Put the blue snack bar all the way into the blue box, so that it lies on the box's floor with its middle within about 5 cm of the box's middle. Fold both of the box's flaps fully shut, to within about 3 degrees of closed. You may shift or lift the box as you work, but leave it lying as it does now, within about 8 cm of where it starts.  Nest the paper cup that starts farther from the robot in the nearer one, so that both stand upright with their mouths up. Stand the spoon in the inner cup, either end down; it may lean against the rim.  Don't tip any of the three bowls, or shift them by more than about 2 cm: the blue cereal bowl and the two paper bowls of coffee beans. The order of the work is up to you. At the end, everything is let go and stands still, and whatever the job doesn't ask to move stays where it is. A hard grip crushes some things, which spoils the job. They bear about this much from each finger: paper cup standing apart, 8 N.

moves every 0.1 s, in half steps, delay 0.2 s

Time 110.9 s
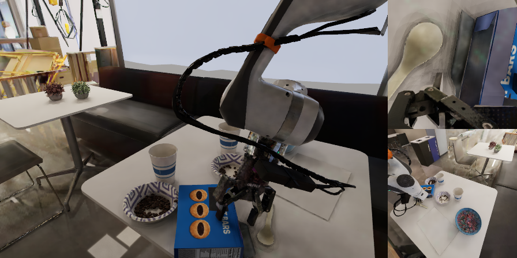C525 R521608343464589472411458482087e590452336

R510502494
R510502494
R510502494
R510502494
R506500496500500504495
R504500496500500510495
R504496498500500508489
R508498498498500506494
R508496502498500502489
R512498501498500500494
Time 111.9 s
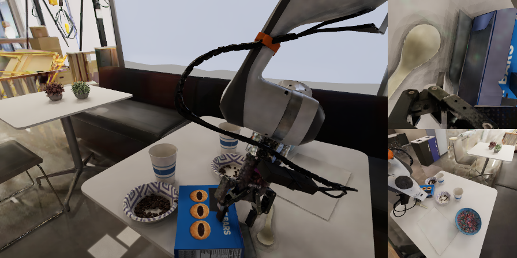C525 R520608342461588472413455482079e590452337

R512494501498500500489
R514496501498500498493
R514496501498500500490
R518498503498500500495
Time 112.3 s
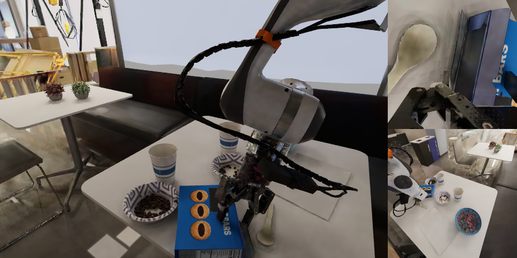C525 R520606342460587472413454482068e591451336

R518498501496500504491
R520500503494500508495
R520500503494500508495
R522504503496500504500
